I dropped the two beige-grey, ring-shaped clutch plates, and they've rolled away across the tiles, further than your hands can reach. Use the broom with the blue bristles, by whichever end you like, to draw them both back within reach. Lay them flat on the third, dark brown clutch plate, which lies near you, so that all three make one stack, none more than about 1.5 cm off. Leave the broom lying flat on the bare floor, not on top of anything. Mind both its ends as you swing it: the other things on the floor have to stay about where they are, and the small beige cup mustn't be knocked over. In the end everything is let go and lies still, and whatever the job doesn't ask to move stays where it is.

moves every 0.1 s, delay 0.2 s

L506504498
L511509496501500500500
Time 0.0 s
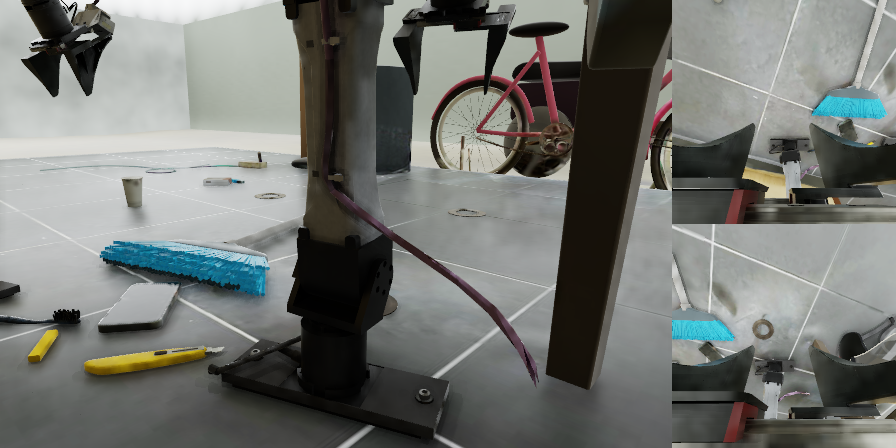C514 R535492406517590540591501459087 L373492475521588542592497461087

L521515493503500499495
L527515488505499498495
L526512486506498498500
L526513486506496498495
L526516487505496498495
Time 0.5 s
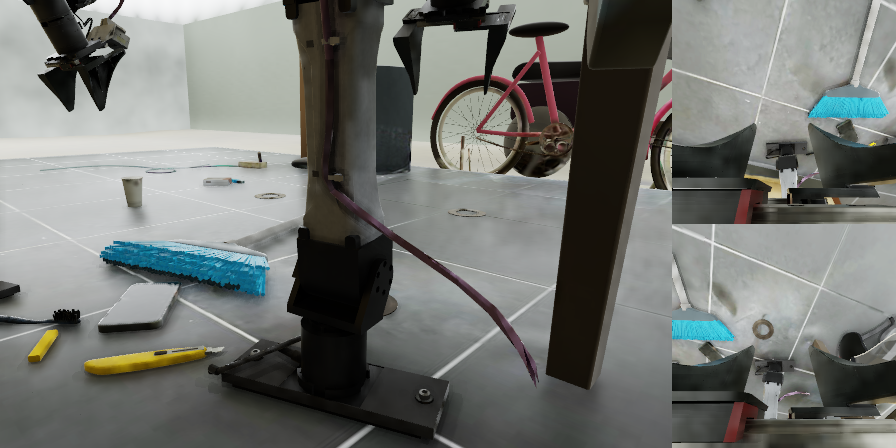C514 R535492406517590540591501459087 L383500472523587542590497456082

L528519487505496498500
L517511492504495498500
L517510492504494498495
L521512492506495498495
L528517489506496497500
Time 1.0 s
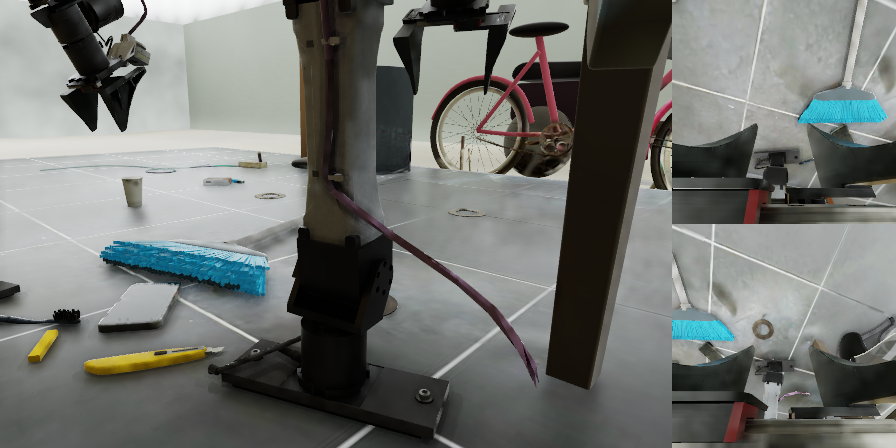C514 R535492406517590540591501459087 L393508468524586545590498456077

L517510492505495498500
L516510493505495498495
L521511494506495497495
L527516490506496497500
L517510494504496498500
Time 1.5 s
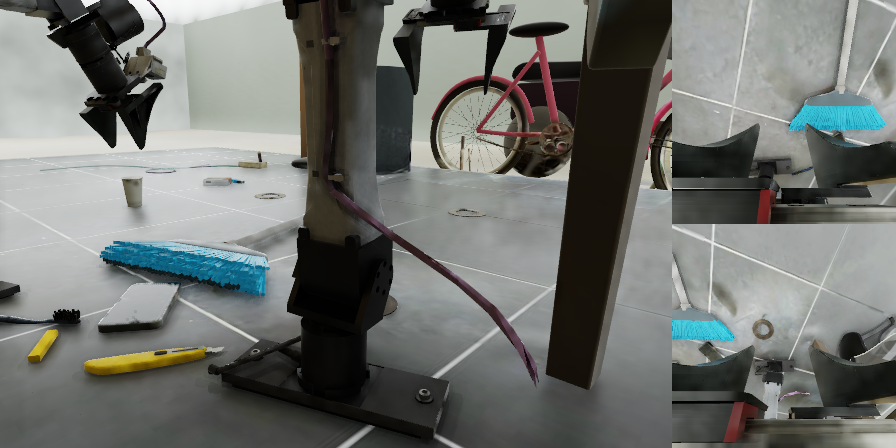C514 R535492406517590540591501459087 L406517463526583549589498454070

L518511495504495498495
L523515496505495498495
L530523492505497499500
L518517495503496500500
L518515496504495499500
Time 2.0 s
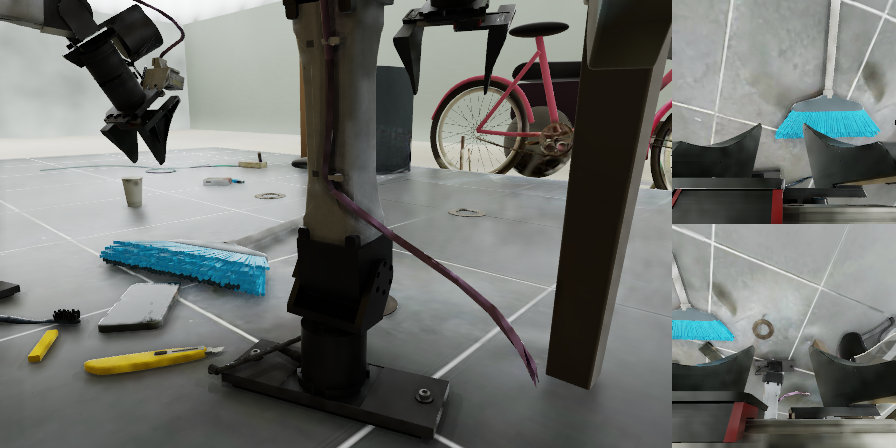C514 R535492406517590540591501459087 L416524459529581552589498454066

L523515496505495497500
L530522492505497498500
L518517495504496500500
L518516496504496499491
L523515496505496498491
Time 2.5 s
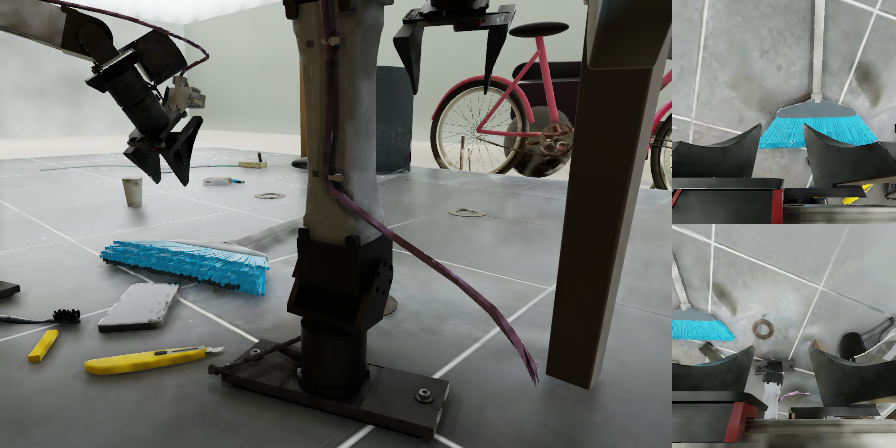C514 R535492406517590540591501459087 L426533455529579554588500453066

L529521493505497498495
L519517495504497499500
L515514496504496499500
L516510498504496498500
L518511497504497498500
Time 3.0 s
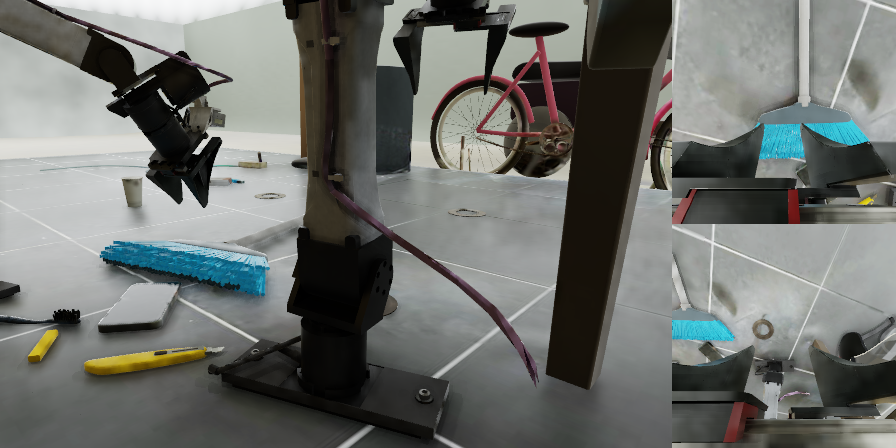C514 R535492406517590540591501459087 L435540452530576557588500453057

L516510498504497499500
L513506499504497498500
L512503500504497498500
L511500501504497497495
L510500502503498497495
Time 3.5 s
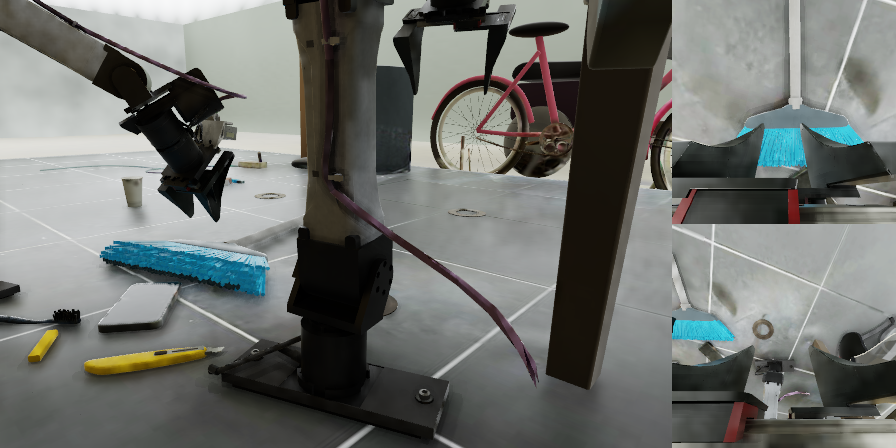C514 R535492406517590540591501459087 L441546449530575559589501454056

L511499502503498497500
L510500501503498498500
L511500500503498498500
L510497502503498497500
L509494503503498497500
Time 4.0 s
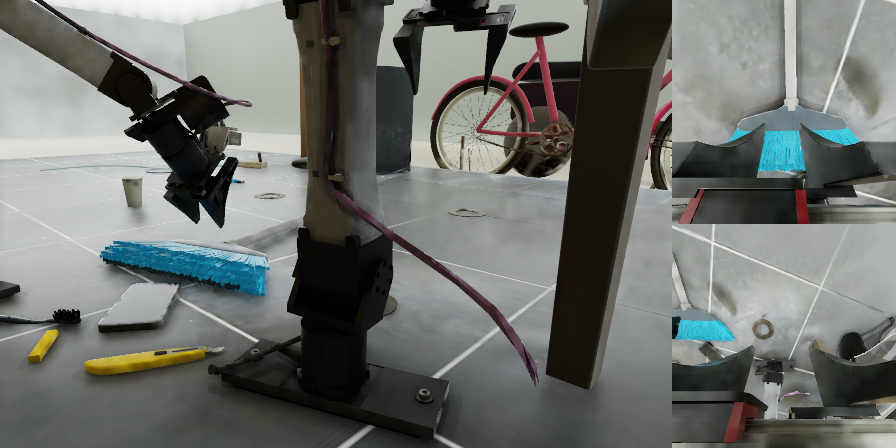C514 R535492406517590540591501459087 L443548448529575559589502454053

L508492504503498497500
L507492504503498497500
L508492504503498497500
L508492503503498497500
L508492503502498497500
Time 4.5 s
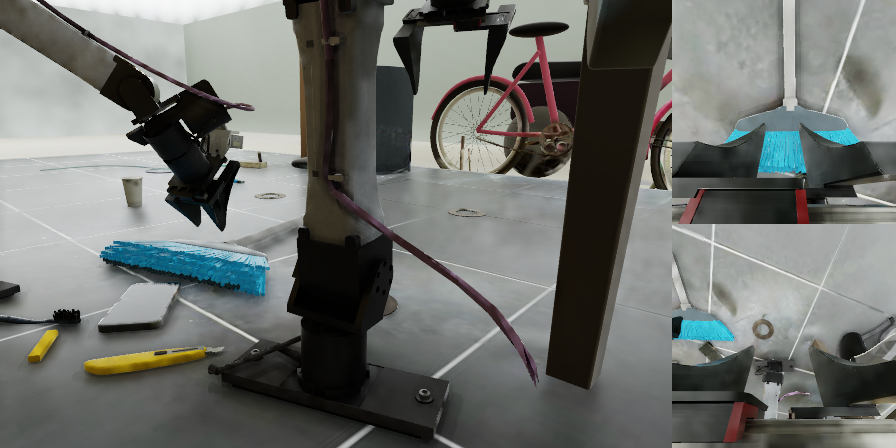C514 R535492406517590540591501459087 L443549448529574560589503454053

L506492503501499497500
L504495502
L501498501
hold
hold
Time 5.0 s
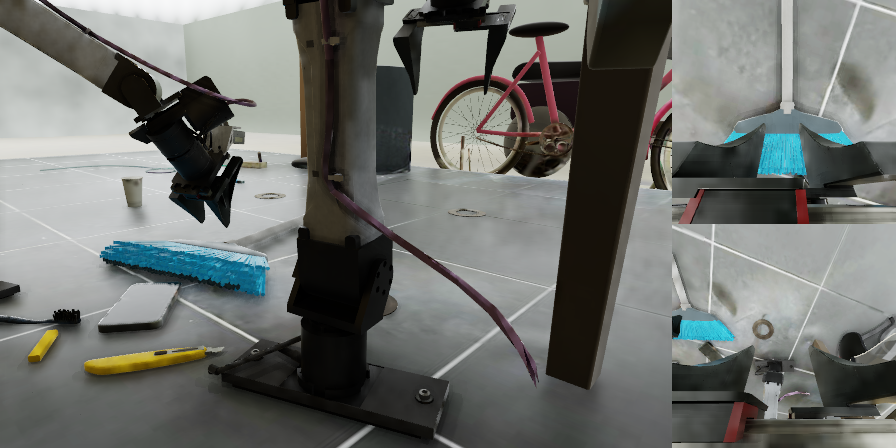C514 R535492406517590540591501459087 L445547449530573562589501455053

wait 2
L503502503
L505506506
L510516513
L512527520
L512532523499501503500
L510531520499503504500
L509524514498504504500
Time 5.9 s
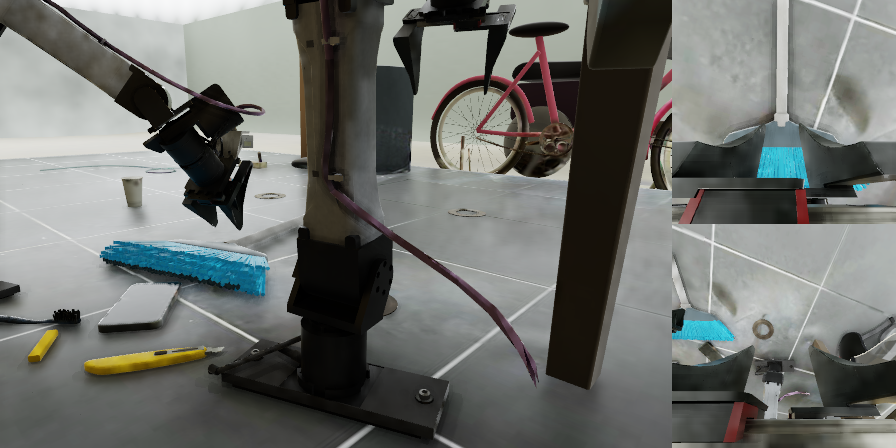C514 R535492406517590540591501459087 L451552455531570564590498457053

L507520511498504503500
L506518509498503502500
L503518507498503503500
L502517506498503503500
L501513504498503502500
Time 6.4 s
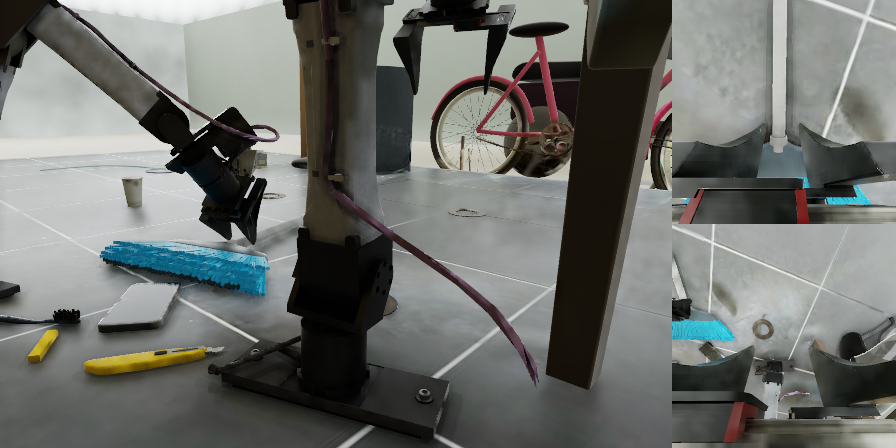C514 R535492406517590540591501459087 L454560460531571564590500457053

L501512504498503502500
L500512503498503502500
L500514503498502502500
L499514503498502503500
L499512502498502503500
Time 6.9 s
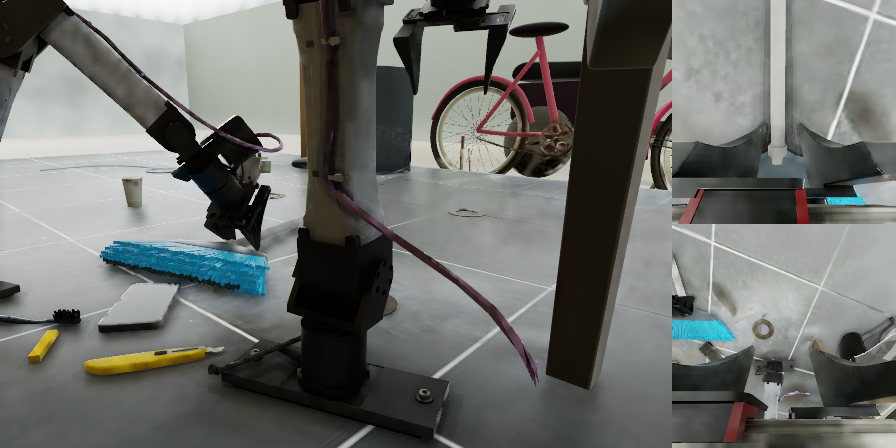C514 R535492406517590540591501459087 L456563462531571563590499456053

L498510501498502502500
L497510500498502502500
L496510500498502503500
L495511499498502503500
L495511499498502503500
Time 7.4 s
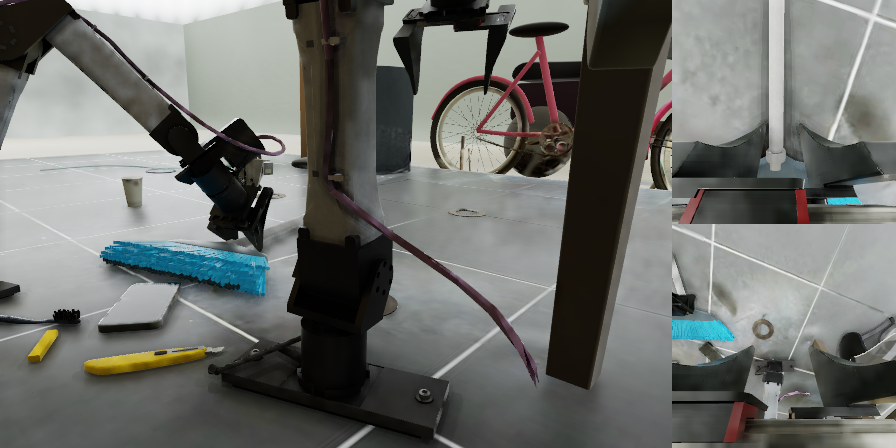C514 R535492406517590540591501459087 L457563463532570564590499456053

L495510499497502503460
L495510498497502503460
L496510496497502503465
L496509495498502503480
L497509495498501502480
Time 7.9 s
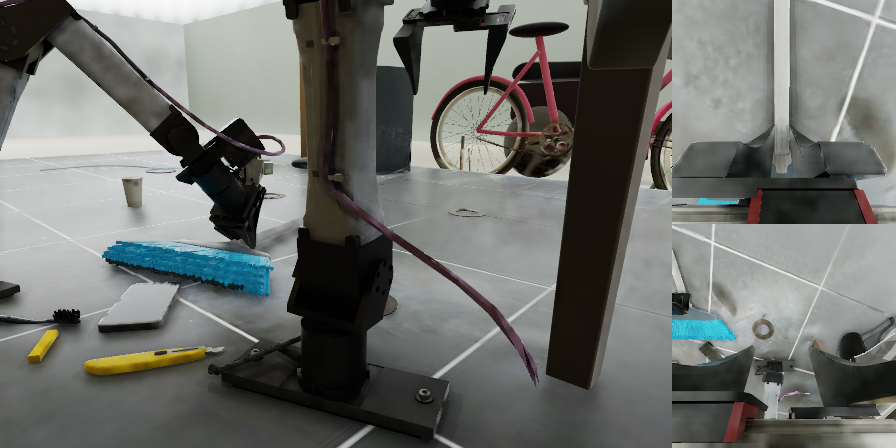C514 R535492406517590540591501459087 L456563464532570564590500456021

L497509495498501502480
L496509495498501502490
L497509495498501502490
L497509495498501502490
L497509495498501502490
L497509495498501502490
L497508495498501502490
L497509495498501502490
L497509495498501502490
L497509495498501502490
L497508495498501502490
L497509495498501502490
L497509495498501502490
L497509495498501502490
L497504495498501502490
L497500495498501502490
L497489495498501502490
L498476496
L498463500500502501490
L500450505502503499490
L500442517505506498490
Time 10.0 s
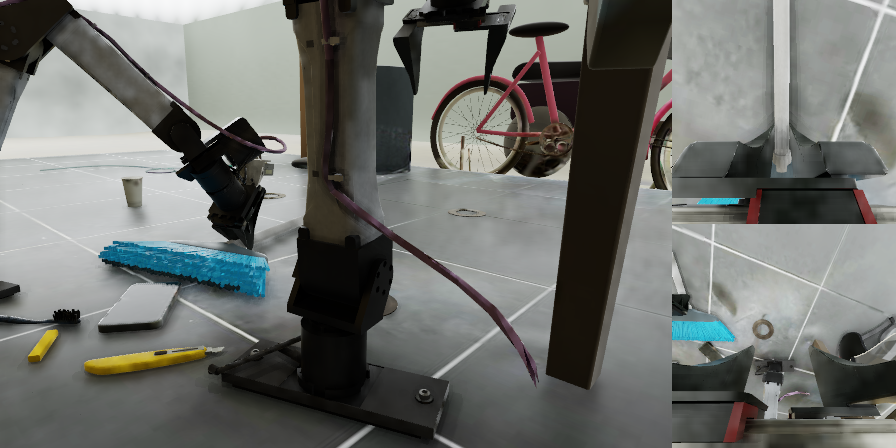C514 R535492406517590540591501459087 L454563463528575560589504455021

L502436528509509496490
L501436539511513497490
L498438544514516498490
L501441538514513497490
L500441539515514498490
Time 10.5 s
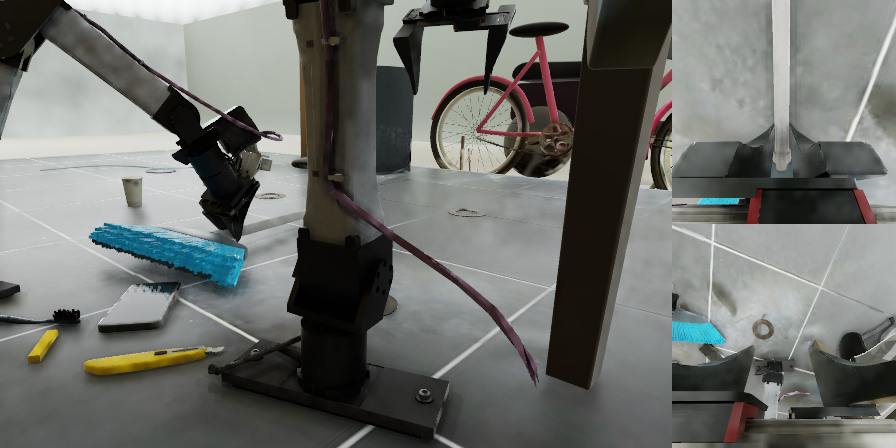C514 R535492406517590540591501459087 L447558471526579555581513443021

L499441541516515498490
L502441539515512496490
L501439541516513497490
L501437544517515497490
L503439539516513496490
